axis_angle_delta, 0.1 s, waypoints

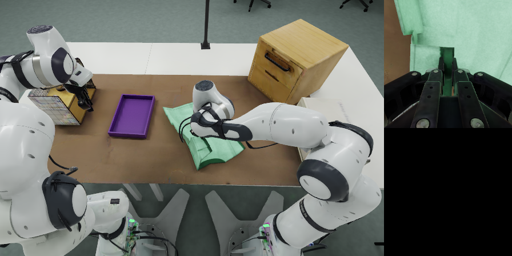R 392 -14 121, 0 -2 -100, 52 -85 2, 12. L 395 473 340, 0 0 -100, -92 -38 0, 34. Camera -165 16 1008, 56 2 -83, 3 -100 -1

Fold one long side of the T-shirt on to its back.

right position: 0.8 -4.1 -4.5; rotation: 0.98 -0.07 -0.17 1.0; gripper: 0.0
left position: 0.0 -0.1 0.0; rotation: 0.38 -0.37 0.85 0.2; gripper: 3.4
